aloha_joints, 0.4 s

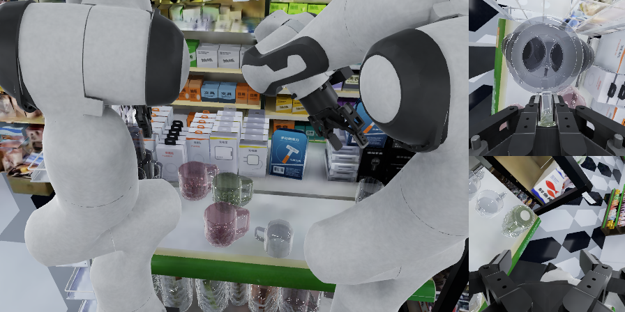R joints 17 -24 8 -141 -25 86 34, 303 -215 338, -24 -62 -75, -69 -43 58, 85. L joints 30 -27 -20 -146 -11 119 -128, 391 286 290, -2 -2 -100, 98 19 -2, 13. Camera -472 -45 838, 81 10 -58, 12 -99 0
[0.526, -0.471, -0.354, -2.542, -0.196, 2.069, -2.238, 0.15, 0.290, -0.424, 0.148, -2.456, -0.436, 1.498, 0.592, 1.00]

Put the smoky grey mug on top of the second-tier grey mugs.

[0.523, -0.469, -0.364, -2.571, -0.190, 2.120, -2.233, 0.00, 0.285, -0.421, 0.110, -2.445, -0.375, 1.544, 0.564, 1.00]
